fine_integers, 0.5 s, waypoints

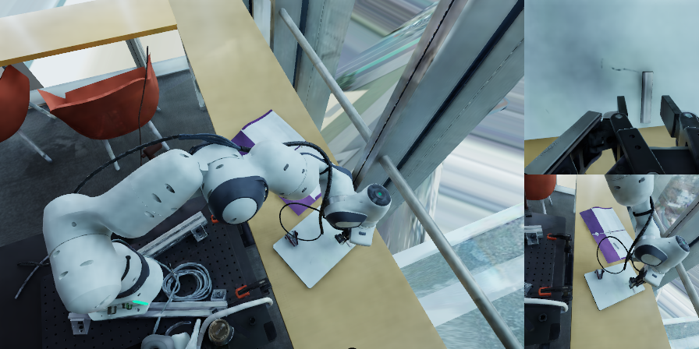R 699 -57 41, -2 -1 -100, 97 23 -2, 37. Camera 290 -291 1107, 17 48 -86, 94 -33 0
69945,-5682,4088,-19408,-24597,298,3678

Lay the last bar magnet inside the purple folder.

70606,-5549,839,-19165,-24869,42,3629
